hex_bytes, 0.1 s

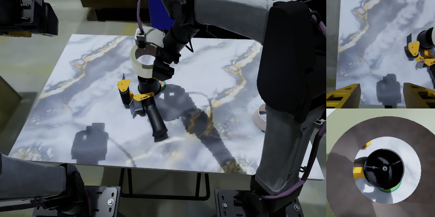R -20 421 462, -46 87 19, 10 -16 98, 94. L -263 246 363, 2 88 47, 100 -2 0, 46. Camera 565, -1 83 56, 100 1 0

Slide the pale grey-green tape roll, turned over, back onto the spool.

8207E479979B89E9340F8800800800800800800839
